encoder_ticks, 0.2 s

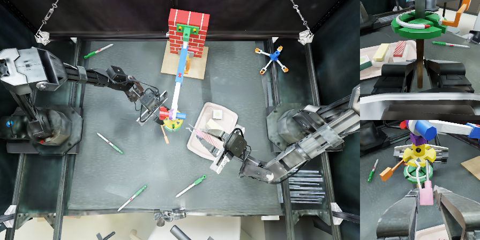R joints 38 -6 42 -86 67 123, -54 -84 220, 54 79 -29, 83 -56 1, 15. L joints 25 22 33 79 -64 -34, 1 9 99, -64 -71 -29, -74 67 -1, 10. Camera -165 -10 877, 23 -1 -97, -1 -100 1
2481,1983,2524,1070,2811,3448,15,2328,2296,2429,2952,1323,1661,10

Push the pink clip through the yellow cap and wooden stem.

2481,1983,2524,1070,2811,3448,0,2326,2279,2428,2958,1323,1647,0
